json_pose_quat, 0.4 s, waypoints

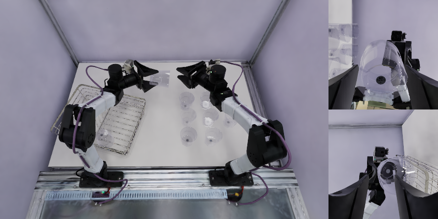R 410 -69 296, 75 64 -15, -9 -12 -99, 44. L 415 47 258, 49 -87 -11, 11 -6 99, 73. Camera -177 5 960, 51 0 -86, -1 -100 -1
{"right": {"position": [0.410, -0.069, 0.296], "rotation": [0.587, -0.695, 0.304, -0.282], "gripper": 0.044}, "left": {"position": [0.415, 0.047, 0.258], "rotation": [0.651, 0.713, 0.212, 0.150], "gripper": 0.073}}

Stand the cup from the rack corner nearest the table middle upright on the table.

{"right": {"position": [0.403, -0.070, 0.325], "rotation": [0.618, -0.670, 0.294, -0.288]}, "left": {"position": [0.418, 0.040, 0.287], "rotation": [0.676, 0.691, 0.185, 0.177], "gripper": 0.032}}
